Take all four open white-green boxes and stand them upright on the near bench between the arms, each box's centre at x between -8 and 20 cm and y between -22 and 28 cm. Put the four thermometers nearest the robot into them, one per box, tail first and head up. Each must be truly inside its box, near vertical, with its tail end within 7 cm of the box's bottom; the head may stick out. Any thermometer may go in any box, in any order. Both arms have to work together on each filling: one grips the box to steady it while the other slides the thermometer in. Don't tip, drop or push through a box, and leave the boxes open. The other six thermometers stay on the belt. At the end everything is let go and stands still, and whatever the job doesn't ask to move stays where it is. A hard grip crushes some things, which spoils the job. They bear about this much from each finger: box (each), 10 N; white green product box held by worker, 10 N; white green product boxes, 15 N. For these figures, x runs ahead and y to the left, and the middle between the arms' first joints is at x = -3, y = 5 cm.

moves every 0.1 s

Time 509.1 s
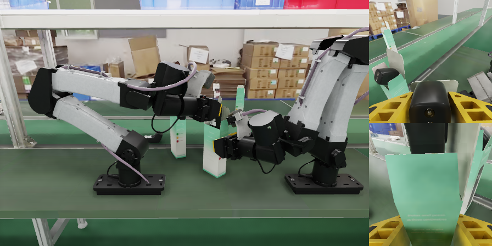C520 R534574414437521575576497565039 L530548418574519565566501425034

L500509498
L500506498
L500505499
L499505500
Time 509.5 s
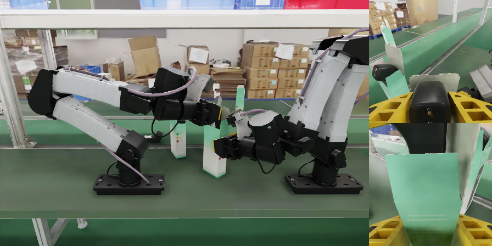C520 R534574414437521575576497565039 L530551418574519565566501425034

L499506501500500500490
L500505501
L501502501
L501501500
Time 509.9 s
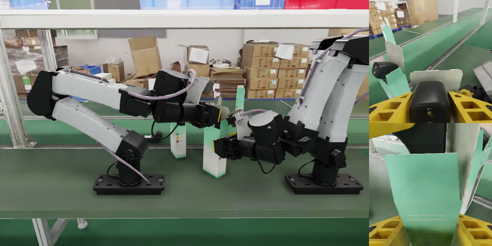C520 R534574414437521575576497565039 L530552419574519565566501425034

L501500499499500500514
L501501499499500500511
L501501499499500500509
L501501499
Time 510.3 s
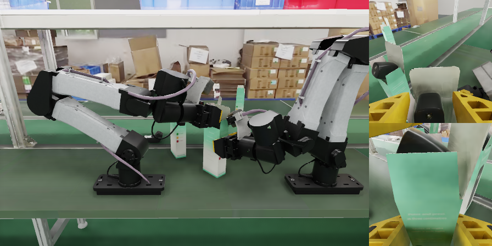C520 R534574415437521575576496565039 L530552419574519565566501425044

L500500499
hold
hold
hold
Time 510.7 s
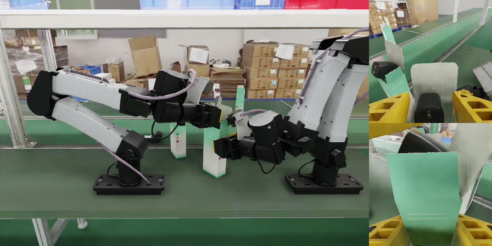C520 R534574415437521575576496565039 L530552419574519565566500425044

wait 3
L500498500
L500498500
L500498500
L500498500
L500498500
L500498500
L500498500
L501498500
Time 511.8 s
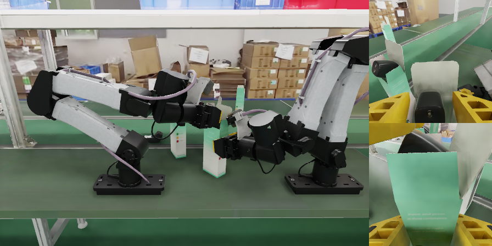C520 R534574415437521575576496565039 L530553419573520565566500425044

R500500500500500500531 L500490498500500498500
R500499501500500500531 L499483496499501497500
R502495497500500502515 L498478495499500499500
R504491493499500504500 L497478495499500501500
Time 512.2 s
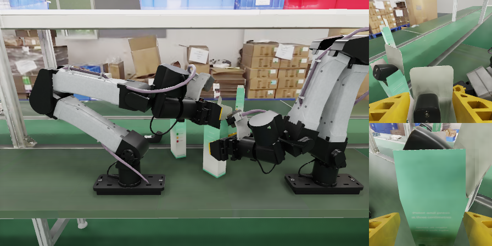C520 R533574414436522573575496566069 L530549417574521564565501424044

R504486488499500505500 L495478503499498508500
R503481484498501508500 L492478510498496515500
R507481484498503508500 L493476518497494516500
R511484485497504508500 L494475522496494515500
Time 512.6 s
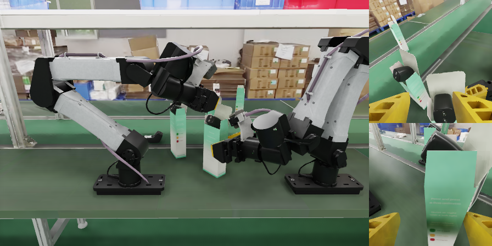C520 R534573409433523571572495569069 L526543420566533567567514427044

R523490488498505507500 L495481526495495516500
R531493490498505508500 L496485528495496518500
R537491501498506511500 L497491530496497519514
R539488512496507516500 L498494531496498519514
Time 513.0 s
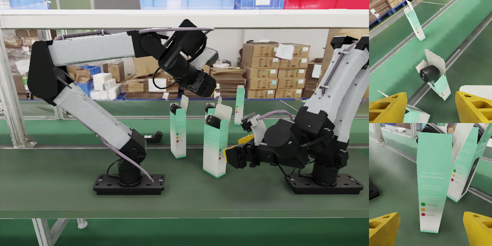C520 R544573405434524571571491570069 L521537433546550573573526437054

R539490524497510515500 L498498531497499518507
R539497532499513511500 L498499530497500517500
R534499536500515508500 L497502531497501517500
R532500539499516507500 L496503533497500517500
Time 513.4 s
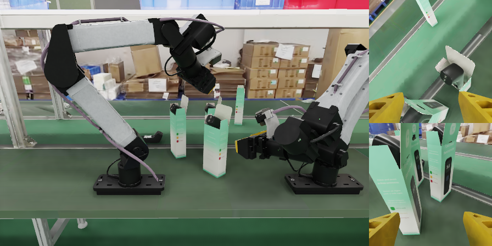C520 R554572414439522576578501562069 L519538445529562573571538440057

R528499542499519503500 L496503535497500517500
R525499544500520499500 L496505536497500517500
R520502544500519494500 L495507537497500517500
R517506543499517491500 L494508537497499516500
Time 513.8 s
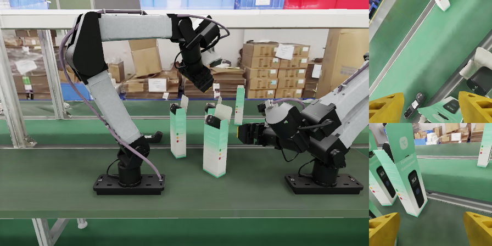C520 R560570428459522588591509540069 L516540457513569572566548442057

R512502541499514491500 L494510535496499516500
R507498538499512493500 L495511534496499515500
R506497538499510494500 L495512534496500514500
R506497539499509494500 L495513534496500514500
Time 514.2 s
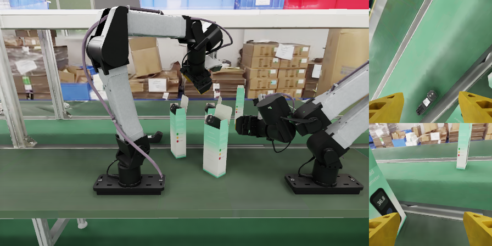C520 R564570442477526594597507522069 L514544469500573568559555441057

R506496540500508495500 L493515533495500515500
R506496540500507495500 L493518533494500516500
R506495539500507495500 L491520533493500516500
R505494540500507496500 L490521532493501515500
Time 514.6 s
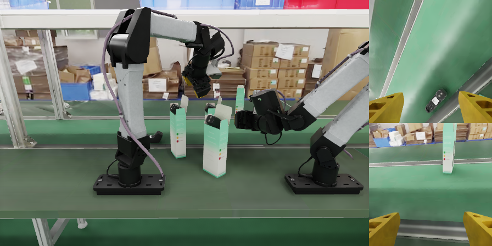C520 R567570456490528596599503510069 L513551479487578561551558437057

R504491541501506498500 L488522530492502514500
R504491541501506497500 L487523527490503514500
R503491541501506497500 L484525525488504513500
R502491541502506498500 L482527523487505512500
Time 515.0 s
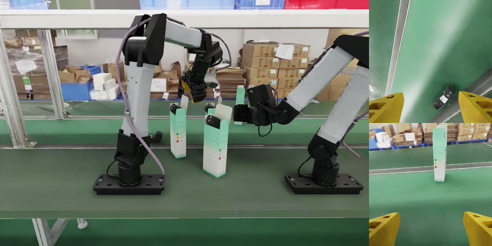C520 R569569469500528596600501500069 L508559487476582552542557429057

R501491542502505499500 L480529519485506511500
R501492542502505498500 L480530516483507510500
R500491542502505499500 L479531511482508509500
R500491542502504499500 L477531507481508508500
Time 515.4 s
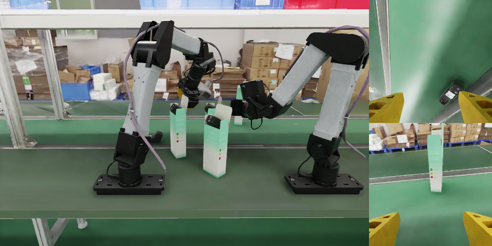C520 R569568482506527596600500494069 L502567491468586541533550420057

R501492539502504499500 L476533497479508507500
R500492535502503499500 L476534491479508507500
R500494537502503499500 L475532486478509507500
R501494541502504500500 L473531481477509509500
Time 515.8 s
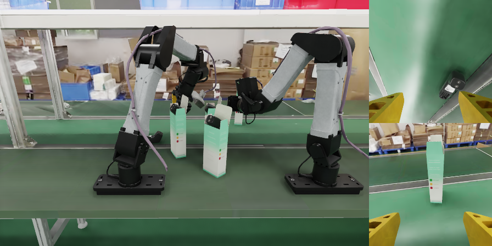C520 R569568496511527596599499489069 L493576489462589524523534409057

R503496544502505500500 L474531474476510510500
R504497543502505500500 L477531470476511510500
R503498529502503499500 L483525476481508507500
R504499526502503499500 L484519480484507507500
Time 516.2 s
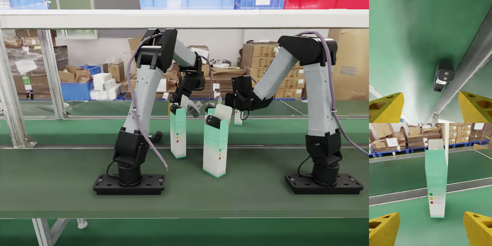C520 R569568508515526595599500484069 L488581483456589511512518402057

R505499525502503499500 L483516481485506507500
R506499527502504499500 L482515480485506507500
R505498519502503499500 L484514484488505506500
R505500515 L486513488490504505500
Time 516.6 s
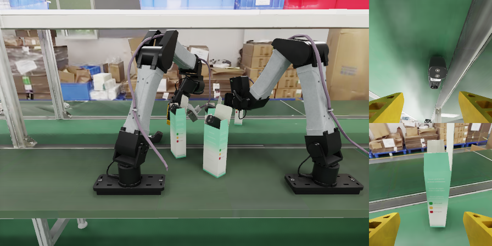C520 R570569514518525595598499482069 L486583480453588506506510401057

R506502512500501499500 L487513490492503505500
R507504512 L488513490493502504500
R506503510 L488513490493502504500
R504504509499501499500 L489512492494501503500
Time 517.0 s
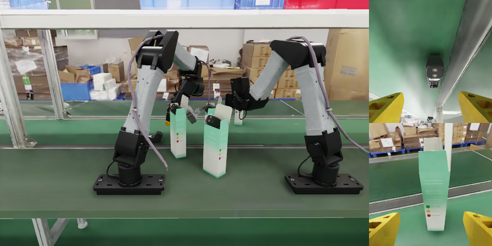C520 R571571517519526595598499481069 L485584479451587505503507400057

R504504509 L490511493494501503500
R504502509 L490511493495501503500
R505503506 L490512493495501502500
R504503505500501498500 L491512492495501502500
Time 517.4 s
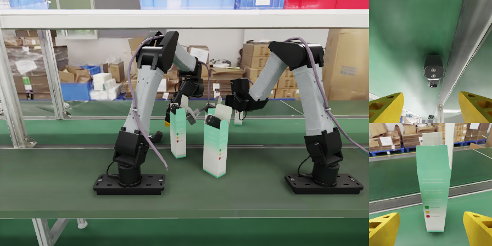C520 R572573518519527594598498480069 L484584478450586504502506400057

R504501504 L491511493495500502500
R503499504 L492510494496500502500
R503497504 L492509494496500502500
R503496504 L492509494496500502500
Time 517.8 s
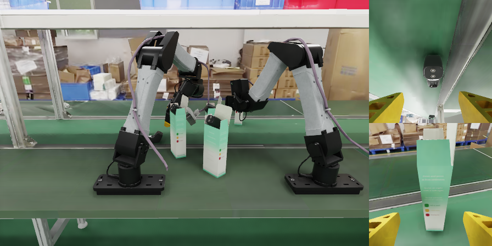C520 R572574518519528594598497481069 L484584478449586504501505400057

R503496504 L492510494496500501500
R503496504 L492510494496500501500
R502497503 L493507495496500501500
R501499501 L496504497
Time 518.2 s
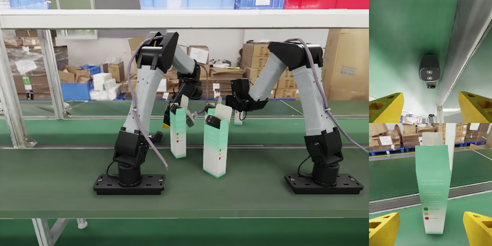C520 R572573519520526594598497481069 L482586477448586502501503400057

L499503498
L500502499
hold
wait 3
R505502509499501500500 L494511501500498500500
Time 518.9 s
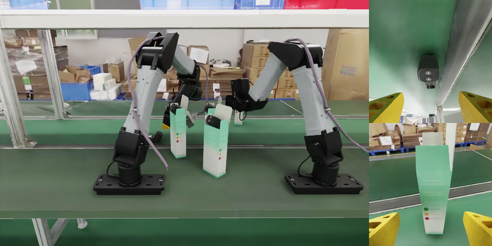C520 R572573520520526594598497480069 L482587477448586501501502400057

R509505518 L488521503
R511507526498500500492 L483530501
R509511528497499499492 L482533499
R503508524499498499487 L486525498
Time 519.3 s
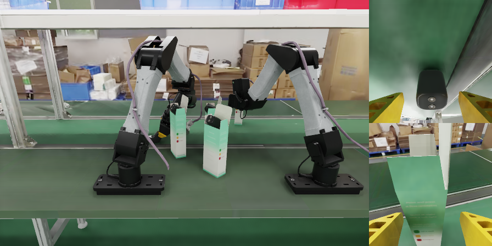C520 R577574528523526594597497477060 L477597477449586500504502400057

R499505518500497500490 L489518499
R498503509499497500490 L494507500
R497501505500497500495 L497502501
R497500502 L499499501
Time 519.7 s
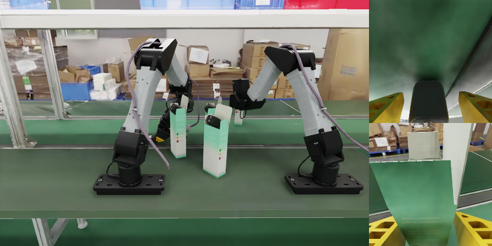C520 R577575531522526594597497478048 L475601476449586499503501400057

R497502501 L499499502
R498501501 L499498502
R498502501 L499499501
R498501500499499501490 L499499501501500501460
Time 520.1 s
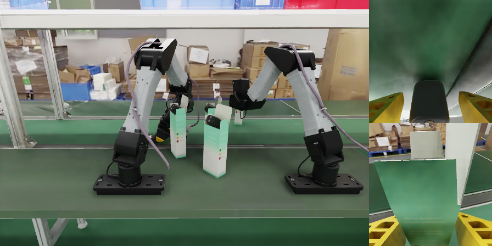C520 R576575532521526594598497479045 L475601477449586499503501400047

R499501500499499500490 L499499501501499501460
R499500500500500500495 L500499501500499500463
L500499501500500500467
L501499502501500500467
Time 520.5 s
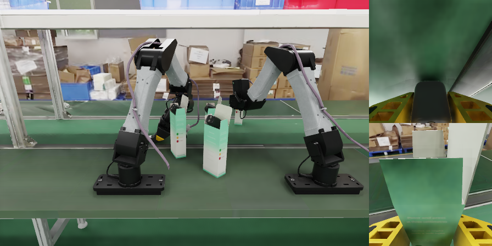C520 R576575532521526594598497479039 L475601477449586499503501400033

L500499502501500500468
R500488500501500501500 L502483506503500499490
R500475499502500501500 L504467511506500498490
R500476495501496501500 L513456515511497494490
R501477490499492501500 L522448520517494490490
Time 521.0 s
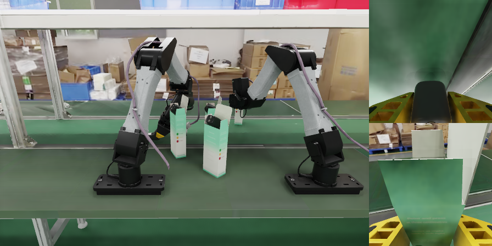C520 R576575532520528594598496480039 L475598477448586499503500400034

R502479488499490500500 L526446518519492488490
R501484482498487500500 L531449520520491487490
R497489478498484499500 L536453520520492486490
R494492474497482499500 L539456521521493486490
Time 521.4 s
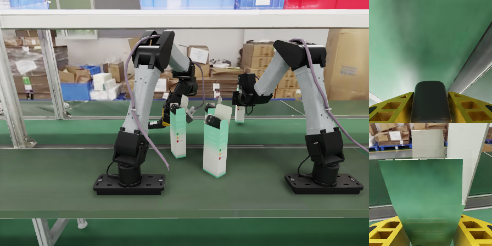C520 R577571528508531595600496493039 L482586484455589511512518402034

R492491472498482499500 L539455519522493487490
R491491470498482500500 L539453515523493487490
R490493468498482500500 L540451512523493487490
R491494466498482500500 L540448506523493486490
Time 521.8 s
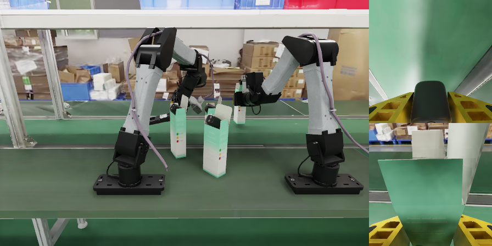C520 R575570522494533594600497508039 L491579488460589521518530406034

R491496464498482500500 L540446502524493486490
R491496466498483500500 L536447500523494487490
R491497465499483500500 L535446496523494487490
R491497464499483500500 L533445492522493487490
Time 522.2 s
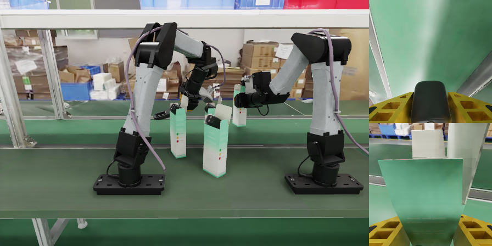C520 R573570512477536590597498526039 L504569487467587537525545415034

R492498463499483500500 L532444489521493486490
R492497463500484500500 L531443487521494485490
R492498462500484500500 L528443484520494485490
R492500462500485500500 L526443482519494485490
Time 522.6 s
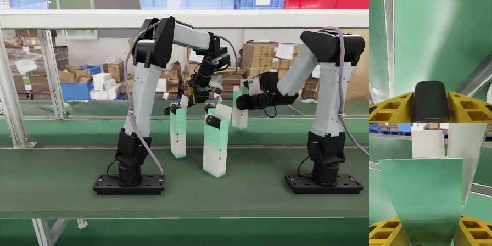C520 R571569503463537586592499540039 L514560483473583549532556423034

R492499462500485500500 L525443481518494484490
R493500461500485500500 L524443479518495483490
R493500462500485500500 L522443478517495483490
R493501461501486500500 L520442477516495482490
